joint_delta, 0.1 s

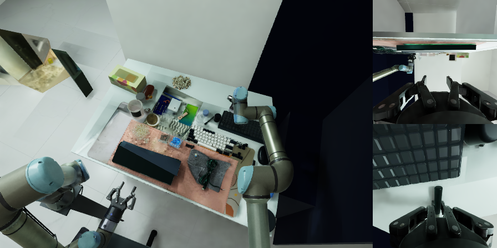R joints 110 -17 30 -125 -98 32, 887 -161 16, 40 1 -92, 19 98 10, 20. L joints -41 -69 131 -61 -37 -180, 151 234 138, 100 -5 0, 5 100 0, 60. Camera -6 -126 1307, 44 15 -88, 33 -94 0

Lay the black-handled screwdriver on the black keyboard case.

R506465512524498505480 L500500500500500500499
